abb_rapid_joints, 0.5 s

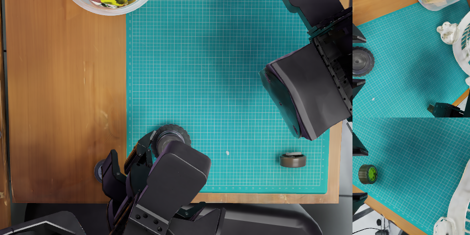R joints -58 -19 85 -50 -86 73 -13, 430 -193 59, -11 -6 -99, 48 -87 0, 52. L joints -2 17 -41 -109 46 67 36, 331 1 71, 43 -24 -87, -50 -86 0, 53. Camera 453 6 712, -12 -2 -99, 1 -100 2
T_ROB_R: MoveAbsJ [-58.3,-19.5,85.2,-50.1,-86.0,73.3,-13.4], vmax, fine, tool0;
T_ROB_R: g_MoveTo 52.0;
T_ROB_L: MoveAbsJ [-1.7,17.3,-40.7,-109.4,46.2,66.9,36.2], vmax, fine, tool0;
T_ROB_L: g_MoveTo 53.0;

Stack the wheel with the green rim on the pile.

T_ROB_R: MoveAbsJ [-56.8,-12.8,90.6,-38.7,-79.0,68.3,-2.5], vmax, fine, tool0;
T_ROB_R: g_MoveTo 53.1;
T_ROB_L: MoveAbsJ [-6.9,31.6,-47.1,-117.1,45.4,66.7,20.7], vmax, fine, tool0;
T_ROB_L: g_MoveTo 56.6;
